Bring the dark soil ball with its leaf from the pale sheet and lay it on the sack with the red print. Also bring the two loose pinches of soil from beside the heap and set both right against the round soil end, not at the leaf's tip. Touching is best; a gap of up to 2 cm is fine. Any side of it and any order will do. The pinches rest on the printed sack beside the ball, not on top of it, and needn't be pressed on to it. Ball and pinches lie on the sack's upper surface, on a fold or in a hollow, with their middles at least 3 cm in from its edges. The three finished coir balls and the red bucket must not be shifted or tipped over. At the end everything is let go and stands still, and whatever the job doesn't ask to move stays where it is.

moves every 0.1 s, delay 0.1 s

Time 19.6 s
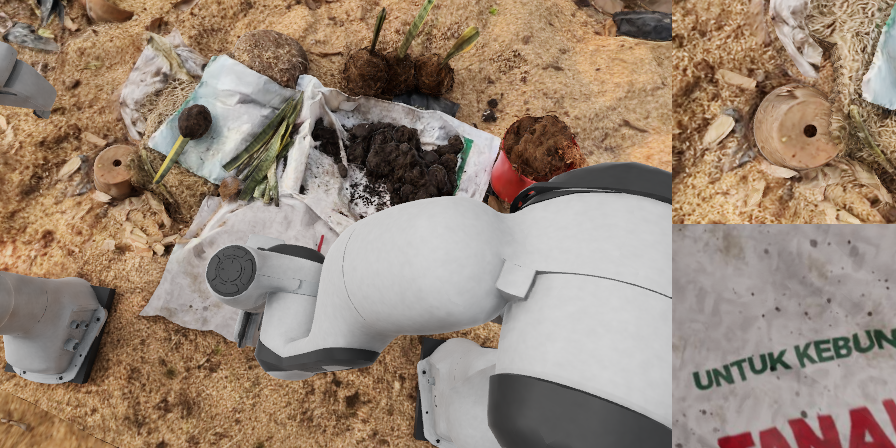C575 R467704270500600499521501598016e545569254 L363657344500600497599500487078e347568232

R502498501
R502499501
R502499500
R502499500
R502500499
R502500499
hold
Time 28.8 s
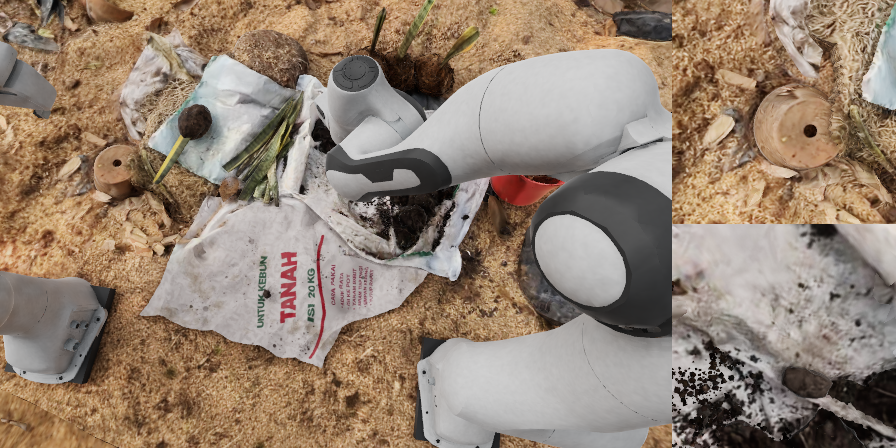C575 R510700345503600501442500581050e565574273 L363657344500600497599500487078e347568232

R498509514498497503500
R497509512498497503500
R496508510498497503500
R496508510498498503500
R496508510498498503500
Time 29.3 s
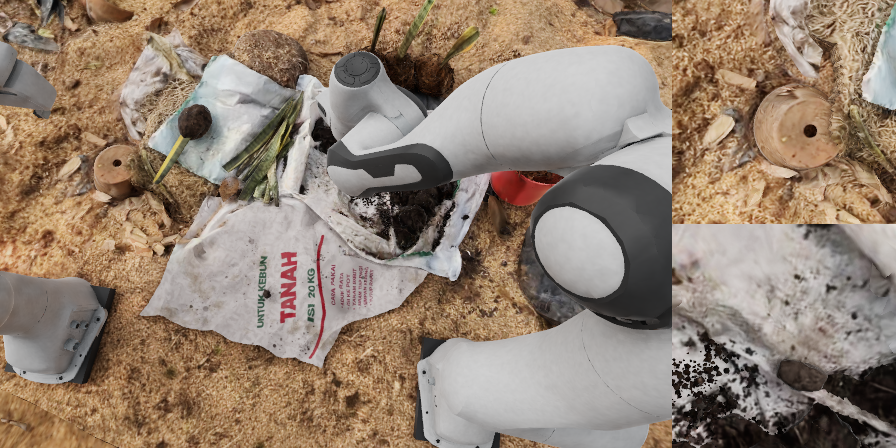C575 R511700346502600501441501581050e565575275 L363657344500600497599500487078e347568232

R497508509498498503500
R497507506498499502500
R497504502
R497501499
R498498498
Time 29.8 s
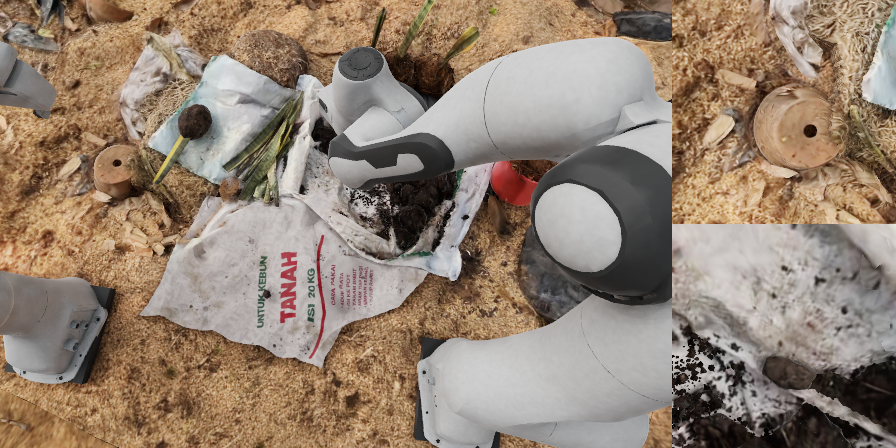C575 R510703349500600499440501580050e567577279 L363657344500600497599500487078e347568232

R499496497
R501496498
R502497498
R503497499
R503497499
R503497499
R503497499
R502497499
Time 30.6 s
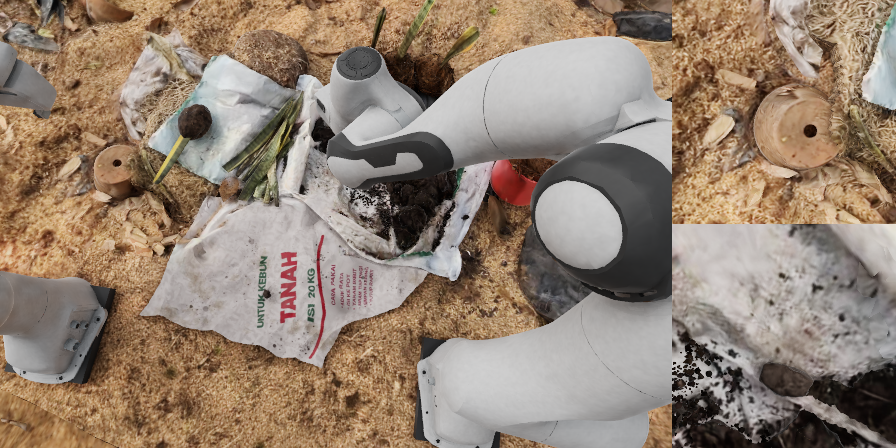C575 R509703349500600499439501580050e567578279 L363657344500600497599500487078e347568232

R502498498
R501499498
R501501497
R501501497
R500501498
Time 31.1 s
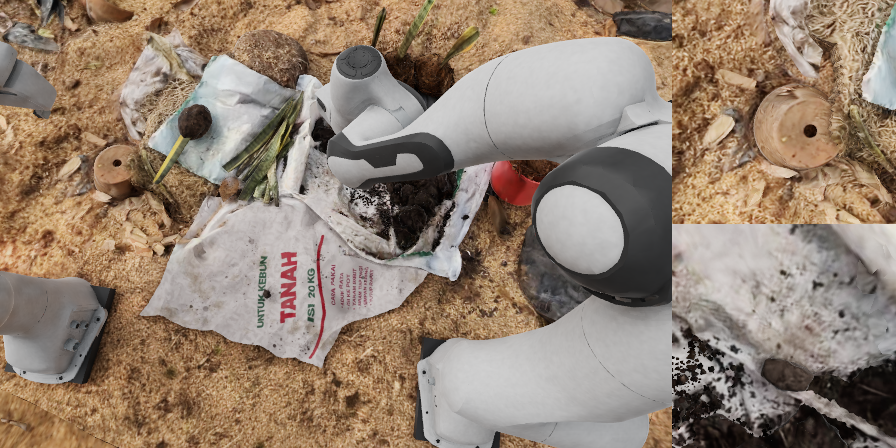C575 R510702349500600499439501579050e567577278 L363657344500600497599500487078e347568232

hold
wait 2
R496506499
R494512497
R489524495
R485535494501499501500
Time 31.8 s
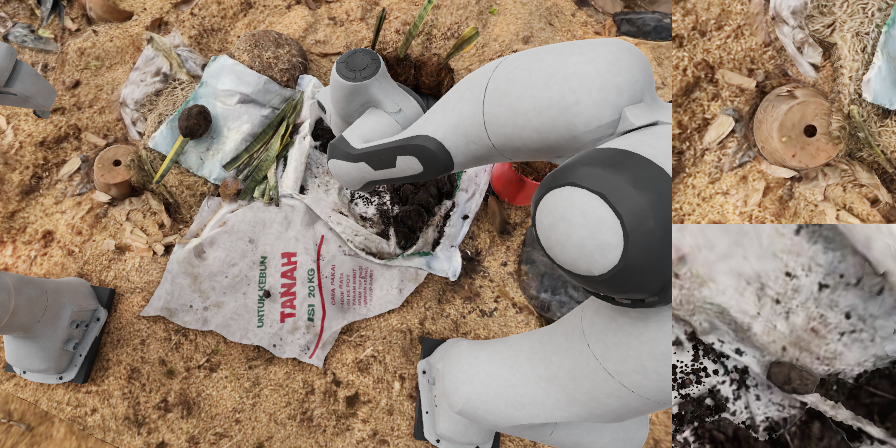C575 R510703347501600499440501580050e566577279 L363657344500600497599500487078e347568232

R484543495
R486546498499499503500
R489539501498499503500
R492534504498499503500
R493529507
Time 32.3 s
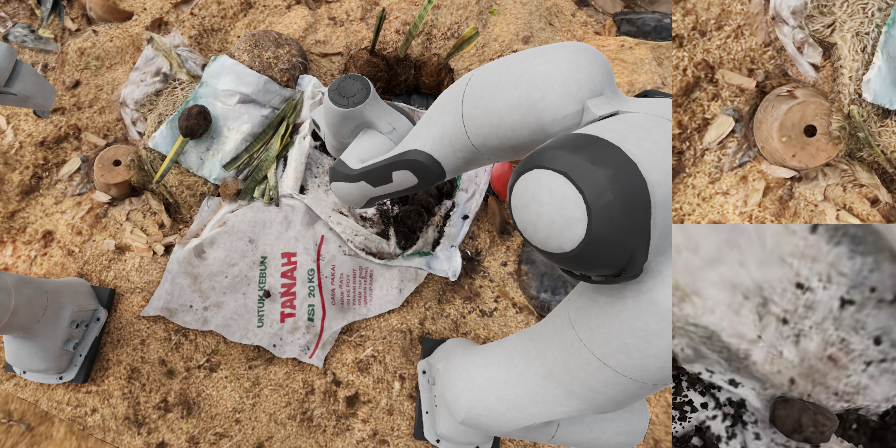C575 R507713344501600500439500580050e564581283 L363657344500600497599500487078e347568232

R493527509
R492524508
R491523508
R491522507
R492521508
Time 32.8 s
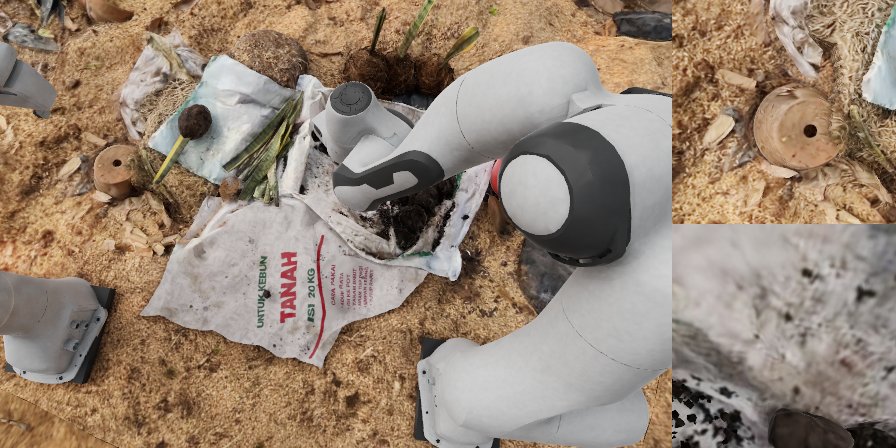C575 R507718344501600500439500579050e564584287 L363657344500600497599500487078e347568232

R492521508
R493522508
R493520507
R493518507
R493515507
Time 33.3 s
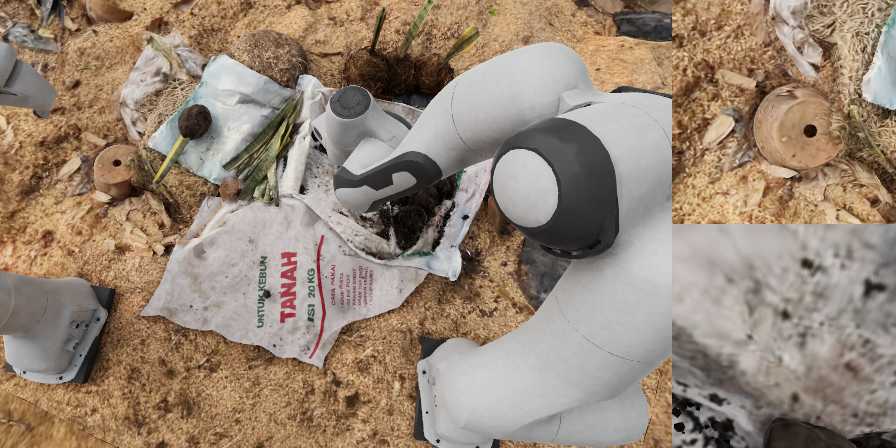C575 R507721344500600500439500579050e563586289 L363657344500600497599500487078e347568232

R493513507
R493513507
R493513506
R493512505
R495510504500500501495
